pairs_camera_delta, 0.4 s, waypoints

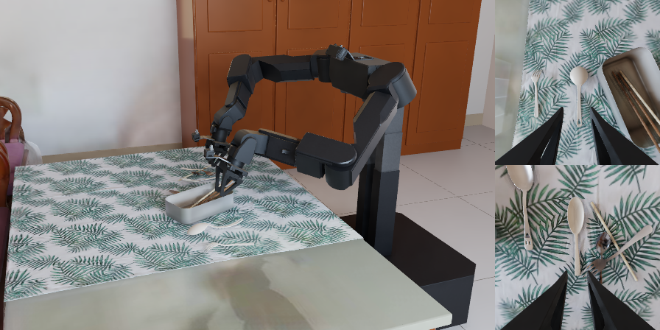R -132 -9 2108, -26 94 23, -39 -32 87, 30. L -81 77 1696, -45 89 9, -37 -28 88, 40. Camera 782, 0 -94 -34

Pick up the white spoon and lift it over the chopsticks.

R: position x=-6 y=+54 z=+16 rotation rx=+0.5 ry=-1.8 rz=-0.9 grip=-1 | L: position x=+0 y=+0 z=+0 grip=+1
